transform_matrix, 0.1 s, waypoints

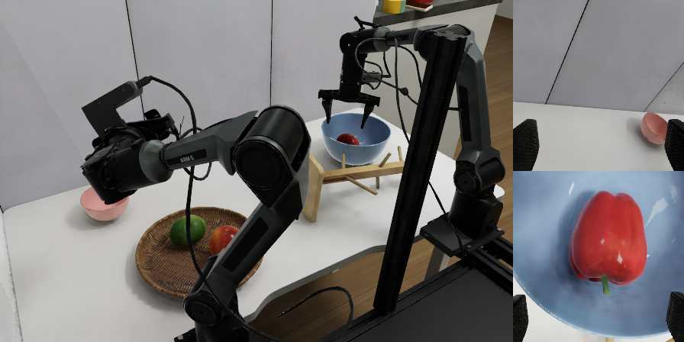R 403 -287 142, 2 -1 -100, -73 -68 -1, 87. L 310 312 327, 89 -41 -21, -30 -86 42, 78. Camera -439 485 733, 72 -41 -56, -50 -87 0
right matrix: 0.679 -0.734 0.019 0.403 -0.734 -0.679 -0.010 -0.287 0.020 -0.007 -1.000 0.142; gripper: 0.087
left matrix: 0.351 -0.302 0.887 0.310 0.308 -0.857 -0.414 0.312 0.884 0.418 -0.207 0.327; gripper: 0.078

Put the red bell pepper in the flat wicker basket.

right matrix: 0.669 -0.744 0.002 0.401 -0.744 -0.669 -0.009 -0.290 0.008 0.005 -1.000 0.139; gripper: 0.088
left matrix: 0.351 -0.303 0.886 0.310 0.312 -0.855 -0.415 0.312 0.883 0.422 -0.206 0.328
